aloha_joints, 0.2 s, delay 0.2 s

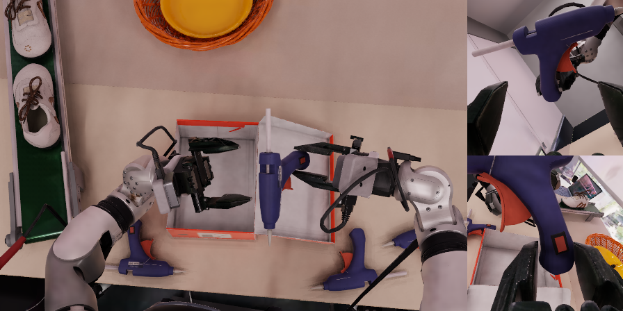R joints -100 -73 120 21 95 -50 64, 320 -91 296, 16 96 -24, 92 -5 39, 28. L joints -58 34 -68 40 -68 -76 -50, 290 -8 290, 1 -87 49, -74 -33 -58, 72. Camera 78 -32 1002, 32 5 -95, 14 -99 0
[-1.015, 0.590, -1.182, 0.701, -1.189, -1.322, -0.875, 0.88, -1.737, -1.279, 2.102, 0.360, 1.650, -0.866, 1.110, 0.34]

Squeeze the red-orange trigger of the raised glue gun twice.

[-1.011, 0.596, -1.183, 0.703, -1.195, -1.321, -0.881, 0.88, -1.769, -1.477, 2.214, 0.244, 1.536, -0.693, 0.933, 0.00]
